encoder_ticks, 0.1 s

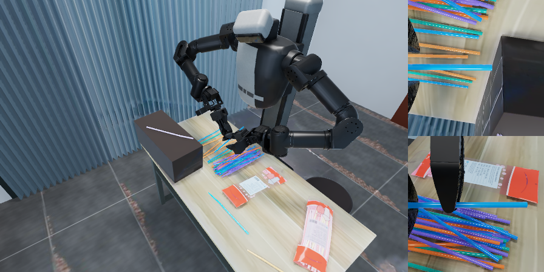R joints -65 -52 99 -127 -134 17 -32, 227 41 155, -6 65 -76, 20 -74 -64, 6. L joints 6 62 -27 -128 130 28 31, 267 62 149, 19 -72 -67, 17 -64 74, 31. Camera 892 769 997, -43 -63 -65, -83 56 0
1308,1458,3179,600,526,2241,1680,6,2121,2758,1744,597,3528,2367,2405,31

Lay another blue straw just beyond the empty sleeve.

1308,1458,3179,600,526,2241,1680,0,2121,2758,1744,597,3528,2367,2405,28
